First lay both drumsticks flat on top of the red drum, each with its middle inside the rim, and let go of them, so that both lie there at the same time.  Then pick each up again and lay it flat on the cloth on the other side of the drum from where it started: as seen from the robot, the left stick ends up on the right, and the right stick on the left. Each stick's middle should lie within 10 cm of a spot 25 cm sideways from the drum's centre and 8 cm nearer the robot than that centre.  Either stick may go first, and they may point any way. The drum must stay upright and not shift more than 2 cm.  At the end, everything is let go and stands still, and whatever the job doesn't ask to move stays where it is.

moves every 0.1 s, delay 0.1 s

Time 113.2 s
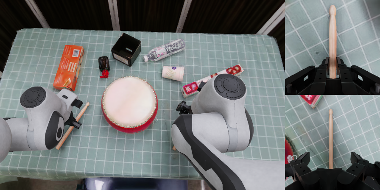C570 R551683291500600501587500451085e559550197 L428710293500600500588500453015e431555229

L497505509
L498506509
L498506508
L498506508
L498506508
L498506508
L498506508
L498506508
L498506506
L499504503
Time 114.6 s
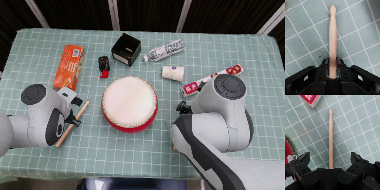C570 R551683291500600501587500451085e559550197 L427712295500600500588500452015e430556232

L501497500500500500538
L501494500500500500538
L501474500500500500538
L501455499500500500527
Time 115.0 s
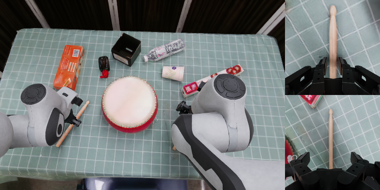C570 R551683291500600501587500451085e559550197 L427711296500600500587500452032e430556231

L501432498500500500540
L501415497501500500536
L502418494502500500532
L503429491502500500520
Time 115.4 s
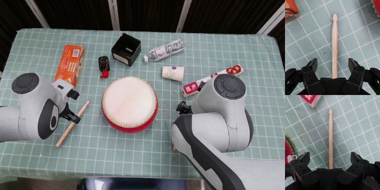C570 R551683291500600501587500451085e559550197 L426697298499600498587500451071e432552219

L504455489501500499508
L504477489
L505493489
L505500490
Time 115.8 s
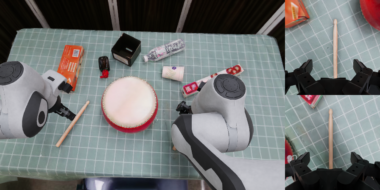C570 R551683291500600501587500451085e559550197 L426683298498600501587502451085e433550204

L505501490
L505500490
L505500491
L505500491
L505500491
L505500491
L505500491
L504500492
L504499494
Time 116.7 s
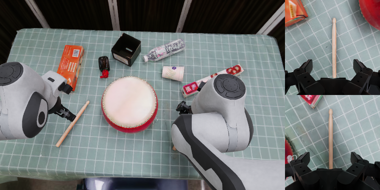C570 R551683291500600501587500451085e559550197 L426683297499600499587500451085e433550203

L503497496
L503496497
L503496498
L502496498
L502496498
L502496498
L502496498
L502496498
L502496498
L502496498
